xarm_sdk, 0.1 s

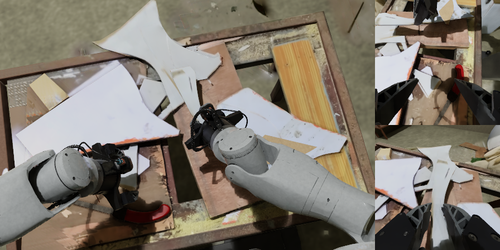R 401 -83 91, 60 21 -77, 33 -94 0, 25. L 291 114 130, 7 -42 -90, -99 -17 0, 78. Camera 98 13 1205, 26 -5 -97, -19 -98 0
right.set_servo_cartesian([400.9, -83.2, 90.7, 179.9, -39.6, 19.2])
right.set_gripper_position(272)
left.set_servo_cartesian([291.4, 114.1, 129.8, 179.9, -25.2, -80.1])
left.set_gripper_position(841)

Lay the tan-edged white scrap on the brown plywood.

right.set_servo_cartesian([332.8, -98.7, 88.8, 180.5, -39.8, 18.3])
right.set_gripper_position(111)
left.set_servo_cartesian([291.4, 114.4, 129.9, 179.9, -25.2, -80.1])
left.set_gripper_position(850)
